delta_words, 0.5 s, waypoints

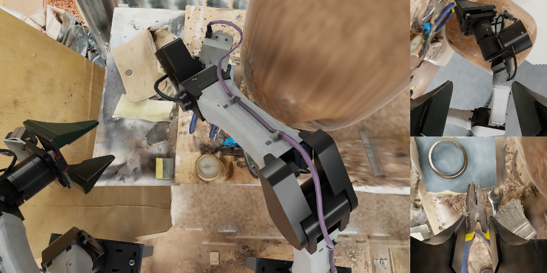R 26 702 346, 26 75 60, 94 -7 -32, 29. L -184 552 171, 61 33 72, -15 -84 52, 78. Camera 778, 1 95 32, 100 -1 0

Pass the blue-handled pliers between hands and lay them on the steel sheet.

R left 72 up 67 near 72 tipnear 6 ccw 1 tipleft 23 close 29 L right 0 close 1
